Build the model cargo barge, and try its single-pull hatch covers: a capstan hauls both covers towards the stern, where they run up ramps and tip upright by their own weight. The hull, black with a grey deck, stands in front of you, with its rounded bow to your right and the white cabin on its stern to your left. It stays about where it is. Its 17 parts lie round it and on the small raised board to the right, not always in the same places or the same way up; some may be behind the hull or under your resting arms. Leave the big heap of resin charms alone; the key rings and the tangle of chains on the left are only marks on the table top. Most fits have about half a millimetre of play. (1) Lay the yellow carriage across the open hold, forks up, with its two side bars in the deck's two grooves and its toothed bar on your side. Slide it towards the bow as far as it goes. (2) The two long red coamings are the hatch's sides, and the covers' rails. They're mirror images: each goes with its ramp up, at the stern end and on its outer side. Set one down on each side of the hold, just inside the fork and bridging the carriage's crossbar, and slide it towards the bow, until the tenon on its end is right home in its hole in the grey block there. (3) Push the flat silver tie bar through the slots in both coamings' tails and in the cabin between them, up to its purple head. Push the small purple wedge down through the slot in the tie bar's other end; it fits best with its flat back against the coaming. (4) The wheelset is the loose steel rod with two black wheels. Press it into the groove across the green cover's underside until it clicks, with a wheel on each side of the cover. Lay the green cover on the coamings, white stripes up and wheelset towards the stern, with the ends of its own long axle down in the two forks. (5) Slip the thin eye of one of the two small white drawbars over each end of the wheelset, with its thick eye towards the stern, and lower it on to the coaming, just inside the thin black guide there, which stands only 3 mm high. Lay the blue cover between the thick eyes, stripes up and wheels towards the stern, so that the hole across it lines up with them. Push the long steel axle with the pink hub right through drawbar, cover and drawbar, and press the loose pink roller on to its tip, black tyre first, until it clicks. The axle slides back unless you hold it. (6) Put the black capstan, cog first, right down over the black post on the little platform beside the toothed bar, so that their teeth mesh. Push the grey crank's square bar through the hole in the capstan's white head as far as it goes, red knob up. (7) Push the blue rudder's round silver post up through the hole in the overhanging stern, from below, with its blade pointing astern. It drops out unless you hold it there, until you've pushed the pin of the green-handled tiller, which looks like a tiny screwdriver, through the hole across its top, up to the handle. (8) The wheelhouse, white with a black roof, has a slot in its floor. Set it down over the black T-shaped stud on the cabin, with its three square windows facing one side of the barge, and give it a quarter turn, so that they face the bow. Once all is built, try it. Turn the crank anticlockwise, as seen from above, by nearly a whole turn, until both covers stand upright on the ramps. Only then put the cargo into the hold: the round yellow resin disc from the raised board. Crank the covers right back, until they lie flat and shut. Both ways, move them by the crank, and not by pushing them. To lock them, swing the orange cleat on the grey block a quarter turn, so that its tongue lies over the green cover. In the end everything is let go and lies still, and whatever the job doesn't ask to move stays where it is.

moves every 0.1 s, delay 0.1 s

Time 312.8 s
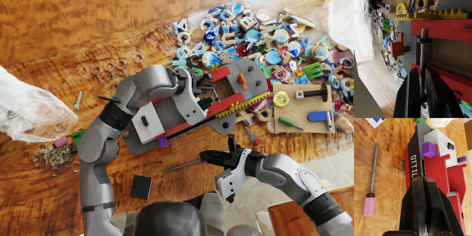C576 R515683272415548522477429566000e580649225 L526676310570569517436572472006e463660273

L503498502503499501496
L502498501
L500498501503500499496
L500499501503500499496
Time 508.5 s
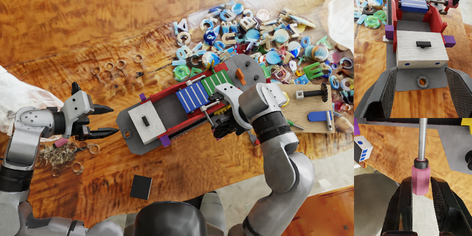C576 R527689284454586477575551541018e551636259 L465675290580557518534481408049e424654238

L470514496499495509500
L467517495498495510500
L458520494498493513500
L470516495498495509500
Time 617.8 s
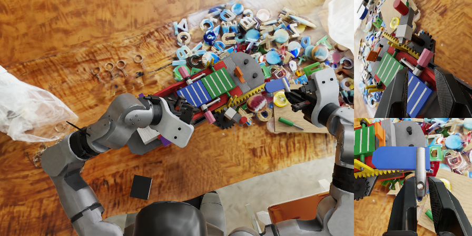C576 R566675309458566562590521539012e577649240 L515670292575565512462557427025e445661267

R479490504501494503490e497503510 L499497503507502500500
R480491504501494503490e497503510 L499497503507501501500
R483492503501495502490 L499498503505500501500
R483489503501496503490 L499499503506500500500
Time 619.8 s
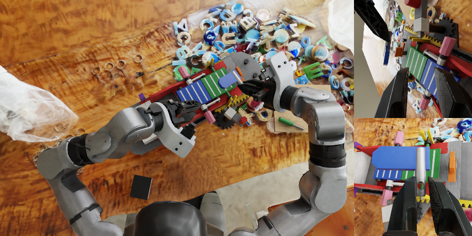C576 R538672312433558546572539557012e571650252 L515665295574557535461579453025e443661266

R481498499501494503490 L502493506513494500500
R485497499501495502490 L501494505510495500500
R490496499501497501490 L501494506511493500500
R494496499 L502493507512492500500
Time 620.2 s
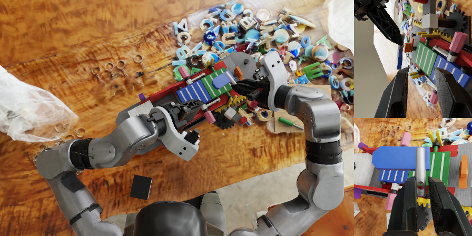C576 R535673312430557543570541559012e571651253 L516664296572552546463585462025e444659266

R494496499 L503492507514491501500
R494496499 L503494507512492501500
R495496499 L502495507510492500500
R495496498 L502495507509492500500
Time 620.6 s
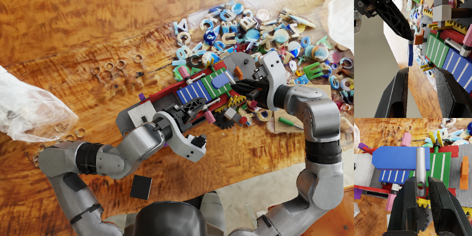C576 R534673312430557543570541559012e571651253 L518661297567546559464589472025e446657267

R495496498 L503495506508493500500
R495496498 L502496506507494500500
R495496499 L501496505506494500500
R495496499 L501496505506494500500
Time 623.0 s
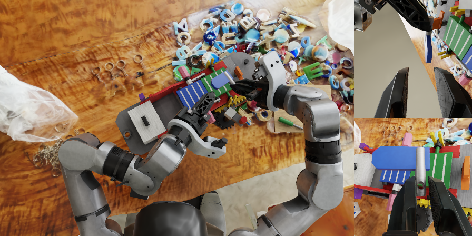C576 R534672312430557543569541559012e571651253 L521658300553534578465592484025e457649269

R496496499 L500498501
R495496499
R495496499
R495496498
R495496498
R495496499
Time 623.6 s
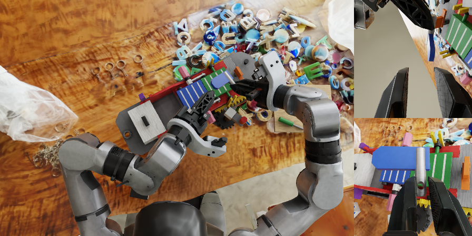C576 R534673312430557543570541559012e571651253 L521658300553533578466593484025e457649269

R496496499
R496496499
R495496498 L501503501500500501507
R496496499 L502505503500500502507
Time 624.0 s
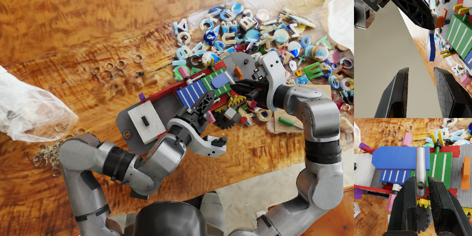C576 R534673312430557543569541559012e571651253 L521658300553533578466593484028e458649269

R496496499 L504511506499500503505
R496496499 L507515509499501504500
R495496499 L509517513499501504500
R496496499 L509516515499500504500
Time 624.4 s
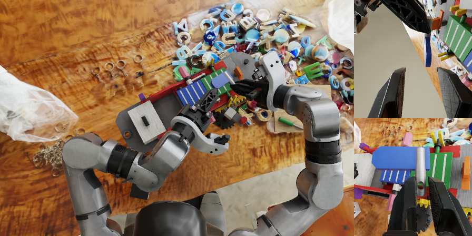C576 R534672312430557543569541559012e571651253 L524662303552535578462591484032e459650270

R496496499 L507511510
R495496499 L505507510
R496496499 L506507510
R496496499 L506507511
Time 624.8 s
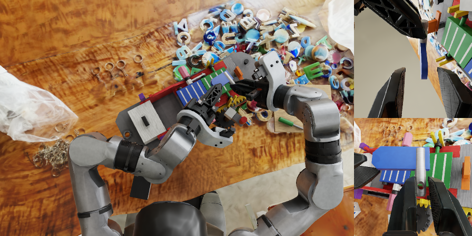C576 R534672312430557543569541559012e571651253 L526664307551537578460590483032e461652271

R495496499 L505505508
R496496499 L504504506
R496496499 L504504505
R496496499 L504504505
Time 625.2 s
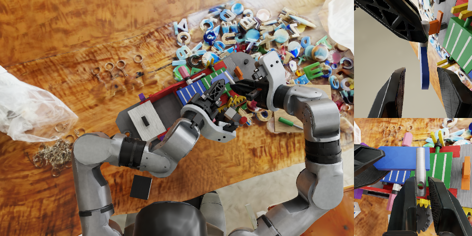C576 R534672312430557543569541559012e571651253 L528666309551537578460590483032e463654272

R495496499 L503503505
R496497499 L503503504
R495496499 L503503503
R495496499 L503503503
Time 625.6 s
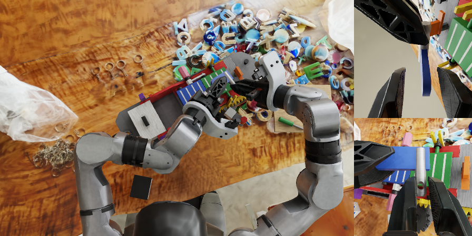C576 R534673312430557543569541559012e571651253 L529666311551537578460590483032e463654272

R496496499 L501503502
R495496498 L500502500
R495496499
R495496499
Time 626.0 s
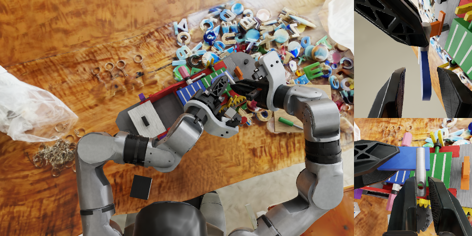C576 R534673312430557543569541559012e571651253 L529667311551537578460590483032e464655272

R496496499
R495496498
R495496498
R495496499
R496496499
R496496499
R495496499
R495496499
R495496499
R495496498 L500500500500501500468
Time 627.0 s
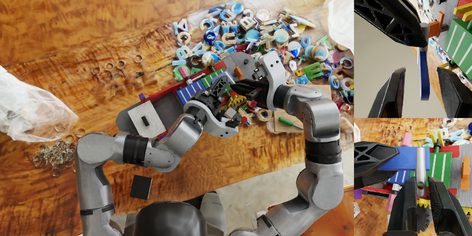C576 R534673312430557543569541559012e571651253 L529667311551537578460590483032e464655272

R495496498 L501500500500501500468
R495496499 L501500500500500500482
R496496499 L501500499500500500494
R496496499 L501500500500500500494
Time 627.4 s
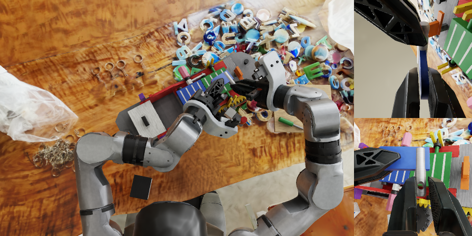C576 R534673312430557543570541559012e571651253 L529667311551537577460590483007e463655272

R495496498 L501500500500500500494
R495496499
R495496499
R496496499
R495496498
R495496498
R495496499
R495496499
R495496499
R495496498
R495496498
R495496499
R495496499
R495496499
R495495498501498501516
R495496499501498501516
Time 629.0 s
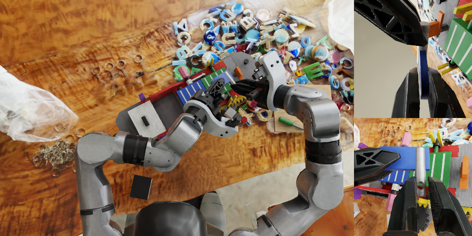C576 R535673312430557543570541559013e571651253 L529667311551537577460590483007e464655272

R495496498501498501513
R495496498
R495496499
R495496499
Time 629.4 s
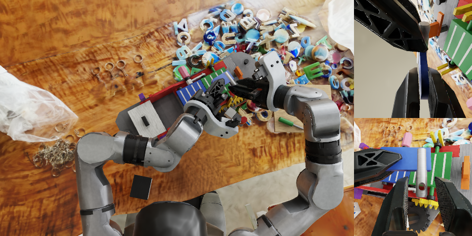C576 R534673312430557543569541559026e571651253 L529667311551537577460590483007e464655272

R495496499
R496495498
R498494497
R502491495
R506488493
R504491494
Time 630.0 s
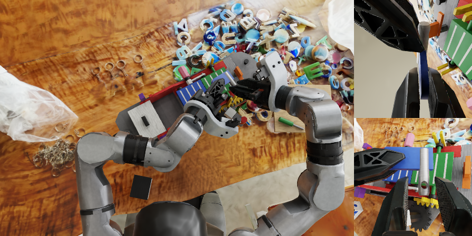C576 R535670310428555543568542560026e571650252 L529667311551537577460590483007e464655272

R506493494500498498500 L498499498
R507493493500498496500 L496497495
R510493493499499495500 L496497494
R507498495498500494516 L492496494499501498494
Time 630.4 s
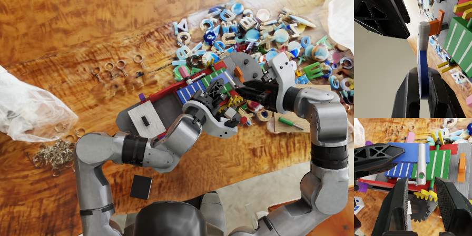C576 R539668308430557542569540560026e571648251 L528667310551537578460590483007e462654272

R504502496498500493516 L489494494499501497494
R504505497497500492508 L486493494499500496494
R503504497497499491500 L488495492498501496494
R503503498497499492500 L489496494498501496494
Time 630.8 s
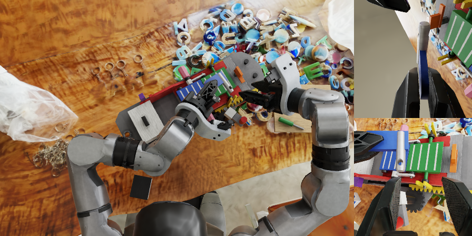C576 R541669307435564541573537558042e571647251 L524664309553535577463592483007e458654271

R502504498498499493500 L488497496498501496494
R503505499498499493500 L487497496498501495494
R502505498498499493500 L486496497498501494494
R502504498498499492500 L486495496498502493494
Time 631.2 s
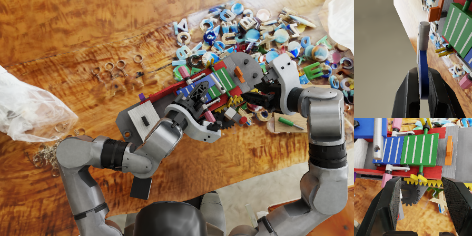C576 R543671307440570539575533557042e570646251 L519663308554534577469593481007e452656269

R502505498498499492500 L486494496498502493494
R502505499498499492500 L486494496498502493494
R501504499498499493500e495492500 L490494496499502494494
R502503499498498493500e495491500 L490496496498502494494
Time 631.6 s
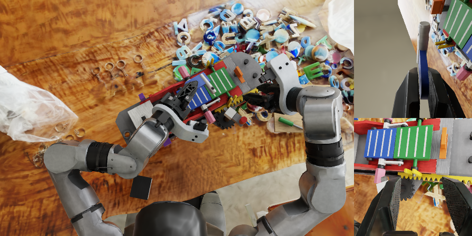C576 R545673307447576537578528555042e569644252 L513661308557531576476595479007e446659267

R502505498497498492500 L489496496498503493494
R504507498497498492500 L486497496497503492494
R505506498498498491500 L486495495498503492494
R505505498498498491500 L487494494498503492494
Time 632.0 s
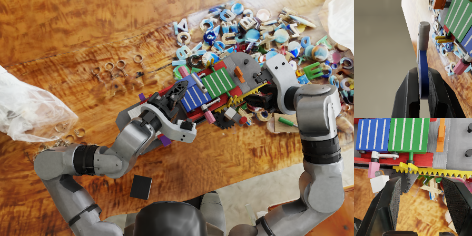C576 R546675306452581534580524555042e567642252 L507660308560529575484596476007e440662264

R503504499498498491500 L489495495499503493494
R504504499498498491500 L488496495498503492494
R506505498498497491500 L487496495498503492494
R507505498499497491500 L486496494498503491494
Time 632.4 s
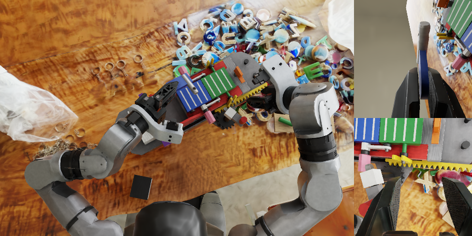C576 R549677305459586530581519556042e566642253 L502659306564525573492596474007e435665259

R506504498499496490500 L487496494498503491495
R506504498498496490500 L487496494498503491495
R505502499499497492500 L491496495498503493494
R505503499499497492500 L490496495498503493494
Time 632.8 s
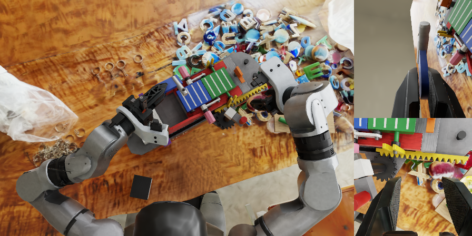C576 R551679304466590527581513558042e566641253 L497658305568521571501596472007e430668254

R506502499499496492500 L487498496497502493494
R508503498499495491500 L484499496497502492494
R508504498498494491500 L485496495497503491494e491511484
R508504498498494491500 L485496495497503490494e493511484
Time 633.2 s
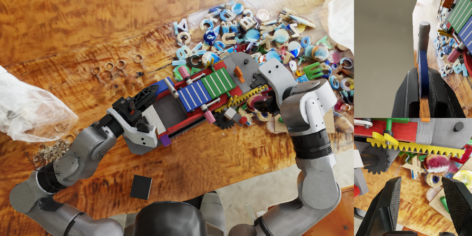C576 R554681303472593523579509561042e565641253 L492659304570518569508594468007e427670249

R506501499499496493500 L490495497499503493494
R505501499500495493500e497493498 L490496496499503494494
R506502498499494493500e497493498 L488498496497503493494
R507505497498493493500 L484500495496503492494
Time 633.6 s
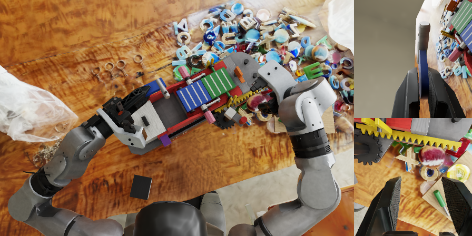C576 R556682302477595520576504565042e565640253 L488658303573514567515592465007e425673244

R509506497498493492500 L484497494496503491494
R508503497498492492500 L485497494497503491494
R509503497498492493500 L485497493496503492494
R509502498498492493500 L485499493496504492494
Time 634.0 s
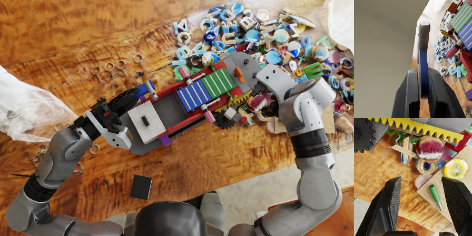C576 R560684301483597516571501570042e565640252 L482659302575509565523589461007e423675239

R509502498499491494500 L485500493495504491494
R510503497498491493500 L485501493495504491494
R509504497498491494500 L486501493495504492494
R510504497498491494500 L487502493494504492494
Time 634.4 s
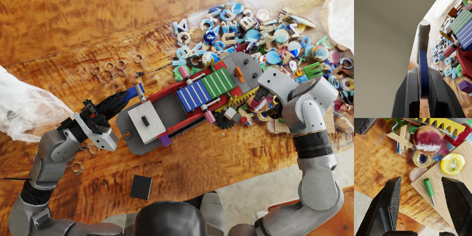C576 R563685300487598512564499577042e566640252 L476659301578506562530584455007e423679236

R510504497498491494500 L487503492493504492494
R511504497497491494500e499496498 L486505492493504492494
R511504496497490494500e498496499 L486505492493504493494
R510503497497492496500 L487504492494504493494
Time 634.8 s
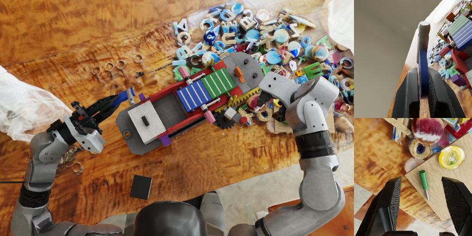C576 R567687298492599507556499583042e566640251 L471661299580503560536578448007e423682233

R510504497497492496500 L488505492493504494494
R512503498498492495500 L488507491492504494494
R514504497497491494500 L488508491491504494494
R515503497497491494500 L488508491491504493494
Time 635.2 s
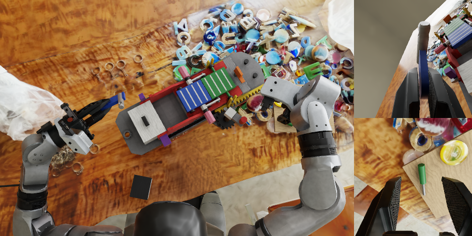C576 R570689297495600504548499588042e567640251 L466663297582503557539570441007e424684231

R513503497497493495500 L490506492493504494494
R511503498498493495500 L491508491492504494494
R511505498498494495500e498498501 L491509491491503495494
R511506498498495495500e498498501 L490511490490503495494
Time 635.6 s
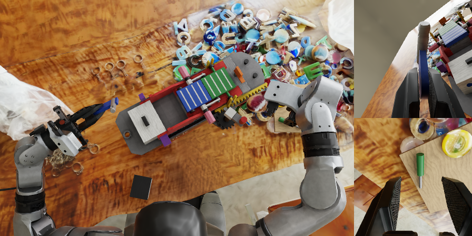C576 R575691296500600499541501591042e567641251 L462666295584503555541562434007e424685229

R511507498498496496500 L490511490489503495494
R507505499499496497500 L493509491491503496494
R505504500499497497500 L494509491491503496494
R504504501500498498500 L494511491491502496494
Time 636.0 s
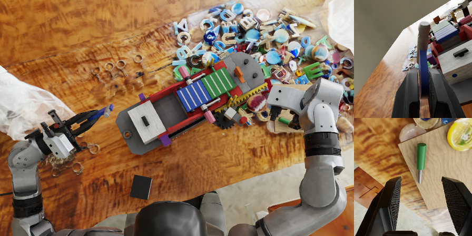C576 R577693295502600498537501593042e567641251 L459669293585505553542554427007e424685226

R503505500 L493514490489502496494
R503505501500498498500 L493514490489502496494
R502504501 L495510491491502497494
R501502501 L496510491491502497494
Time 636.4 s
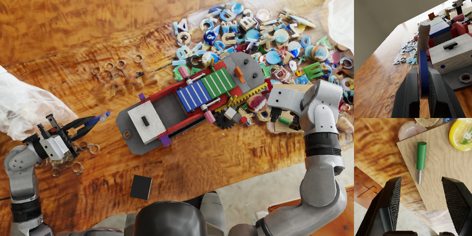C576 R578695294503600497536502593042e568642251 L456674290585508552543544421007e424685223

L497512491490502498494
R501500501 L497515490489501498494
L497515490489501498494
L499512490491501498494
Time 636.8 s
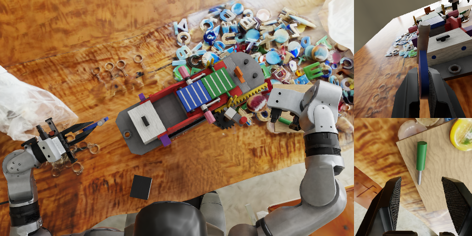C576 R578695295503600497536502593042e568642251 L454679288585513551544534417007e423685221

L501512490491502498494
L501513490490501498494
L502515489490501498494
L502515489490501498494
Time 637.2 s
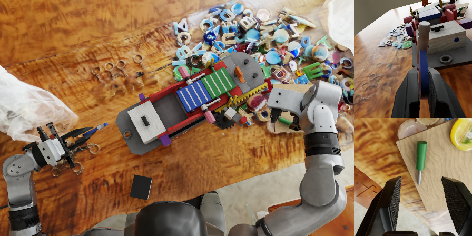C576 R578696295503600497536502593042e568642251 L454683286585518550545524414007e424685218

L502514489490501498494
L503515490491501498494
L505515490492501498494
L507516490492501499494
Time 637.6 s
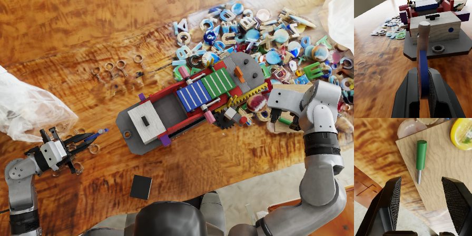C576 R578696295504600497535502594042e568642251 L454688283585521549546516413007e424685216

L507517490491500500494
L507516490492500499494
L506515491492500499494
L505512492494501499494
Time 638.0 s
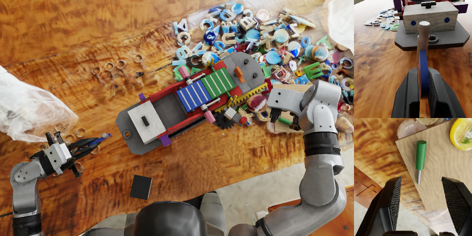C576 R578695295504600497535501594042e568642251 L455693281584525548548509413007e424685214

L506511493495501499494
L506511494496501499494
L507511494496501499494
L506511494496501499494
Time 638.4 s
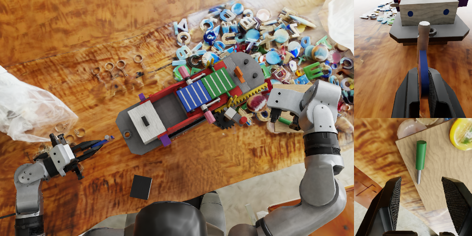C576 R578695295504600497535501594042e568642251 L456696281584526548548506413007e425686213

L506510494497501499494
L506509494497501499494
L506508494497501499494
L505507494497501499494
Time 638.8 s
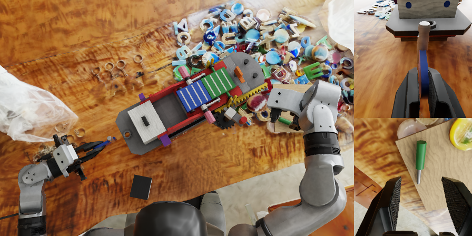C576 R578695295504600497535501594042e568642251 L457699280584527548549504413007e425686212

L505507494497501499494
L505507494497502499494
L505506494497502499494
L504505494
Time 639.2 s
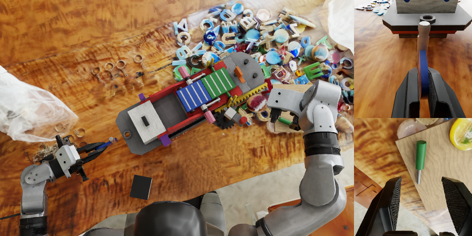C576 R578695295504600497535501594042e568642251 L457700280584528547548502412007e425687212

L504504495
L504505496
L504506496
L504506497
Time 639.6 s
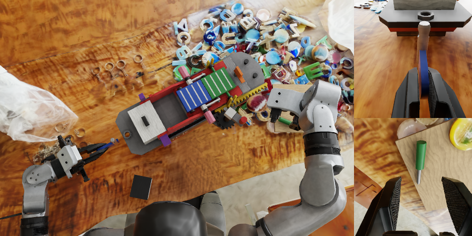C576 R578695295504600497535501594042e568642251 L458702280584529546548502412007e426687212

L504506497
L504506497
L503505496
L503504496
